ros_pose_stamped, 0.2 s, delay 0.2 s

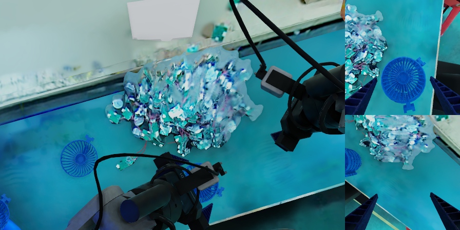R 302 -262 178, 18 18 -97, 67 -74 -1, 103. L 221 -56 93, 13 -57 -81, -98 -22 0, 103. Camera 193 9 1024, 20 -6 -98, -28 -96 0
right_pose: {position: {x: 0.3024, y: -0.2622, z: 0.1782}, orientation: {x: -0.926, y: -0.354, z: -0.119, w: 0.051}}
right_gripper: {position: 0.1026}
left_pose: {position: {x: 0.2206, y: -0.0559, z: 0.0930}, orientation: {x: 0.742, y: -0.595, z: 0.241, w: 0.194}}
left_gripper: {position: 0.1030}

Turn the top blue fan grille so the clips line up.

right_pose: {position: {x: 0.2943, y: -0.2368, z: 0.1817}, orientation: {x: -0.947, y: -0.300, z: -0.095, w: 0.060}}
right_gripper: {position: 0.1034}
left_pose: {position: {x: 0.2202, y: -0.0349, z: 0.1143}, orientation: {x: 0.748, y: -0.586, z: 0.245, w: 0.191}}
left_gripper: {position: 0.1034}
